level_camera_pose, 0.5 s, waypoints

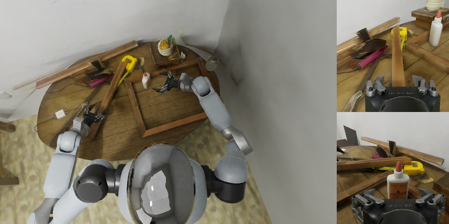R -66 1106 529, -83 45 32, 36 0 93, 102. L -383 1132 377, 23 57 79, 94 10 -34, 68. Camera 1224, 1 96 29, 100 -1 0
R483777382417545532536500593102 L404783344523557579594510466068

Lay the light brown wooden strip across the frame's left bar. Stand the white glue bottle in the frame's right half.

R467789390417546531535500594102 L411797362531558576594497465068
